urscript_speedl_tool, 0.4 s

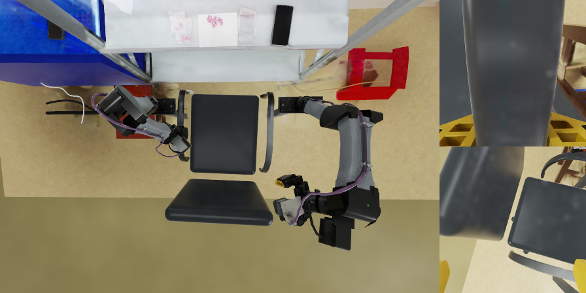R 184 617 -225, -58 79 -19, -25 5 97, 93. L -254 1010 -11, -3 100 1, -100 -3 1, 31. Camera 866, -4 100 -8, 100 4 0

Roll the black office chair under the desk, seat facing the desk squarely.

speedl(in_tool([-0.001, 0.000, 0.001, -0.01, 0.00, 0.00]), a=5) # right
rq_move(0) # right
speedl(in_tool([-0.014, -0.026, -0.003, 0.02, 0.01, -0.42]), a=5) # left
rq_move(255) # left
